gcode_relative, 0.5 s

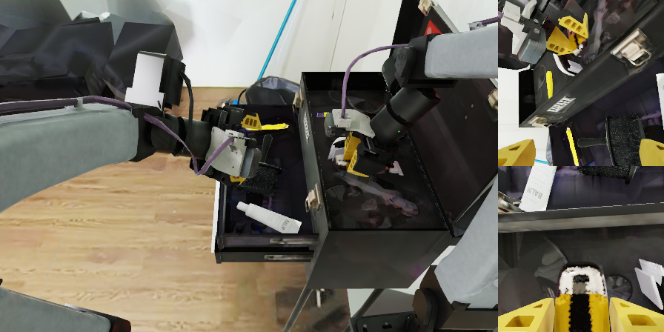R 311 -196 62, 1 41 -91, 99 -13 -5, 33. L 286 8 150, 19 -83 -52, -63 30 -71, 65. Camera -79 45 563, 62 -6 -78, -10 -100 0

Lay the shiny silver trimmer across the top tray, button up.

T1 G91 G1 X0.2 Y-0.7 Z-17.2 A0.0 B-0.4 C0.3 S22.5
T2 G91 G1 X0.0 Y0.0 Z0.0 A0.0 B0.0 C0.0 S66.0
